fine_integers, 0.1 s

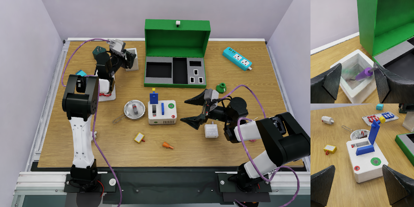R 259 -73 134, 25 97 1, 97 -25 0, 81. L 587 174 111, 86 -51 1, -51 -86 -1, 55. Camera -172 50 947, 49 0 -87, 0 -100 0
25898,-7277,13416,-13814,-10703,-13955,8148,58686,17402,11094,19121,-5337,19326,5467

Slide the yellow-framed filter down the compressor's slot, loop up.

25901,-7276,13424,-13819,-10687,-13946,8242,54943,18687,13420,19394,-5698,18974,5952
